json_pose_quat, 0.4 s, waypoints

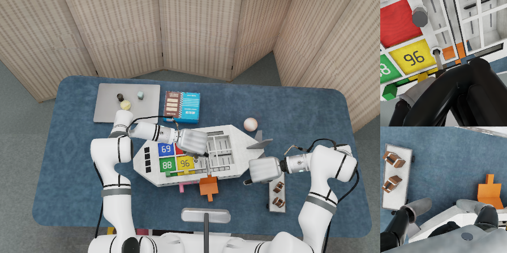R 261 -199 199, -18 6 -98, -15 98 9, 36, tips 2 96 125, -7 128 147, -14 80 85, -30 80 74, -46 82 67. L 353 26 213, -28 -13 -95, -15 -97 18, 17, tips 7 98 118, 27 115 142, 22 86 74, 40 82 70, 57 84 61. Camera -16 50 1337, 40 0 -92, 3 -100 1
{"right": {"position": [0.261, -0.199, 0.199], "rotation": [0.089, 0.079, -0.992, -0.037], "gripper": 0.036, "thumb": [0.002, 0.096, 0.125], "index": [-0.007, 0.128, 0.147], "middle": [-0.014, 0.080, 0.085], "ring": [-0.030, 0.080, 0.074], "little": [-0.046, 0.082, 0.067]}, "left": {"position": [0.353, 0.026, 0.213], "rotation": [0.079, 0.984, -0.085, -0.135], "gripper": 0.017, "thumb": [0.007, 0.098, 0.118], "index": [0.027, 0.115, 0.142], "middle": [0.022, 0.086, 0.074], "ring": [0.040, 0.082, 0.070], "little": [0.057, 0.084, 0.061]}}

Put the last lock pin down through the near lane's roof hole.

{"right": {"rotation": [0.088, 0.080, -0.992, -0.037], "gripper": 0.040, "thumb": [0.003, 0.096, 0.124]}, "left": {"position": [0.354, 0.026, 0.167], "rotation": [0.079, 0.984, -0.085, -0.136], "gripper": 0.000, "thumb": [0.007, 0.098, 0.119], "little": [0.057, 0.084, 0.062]}}
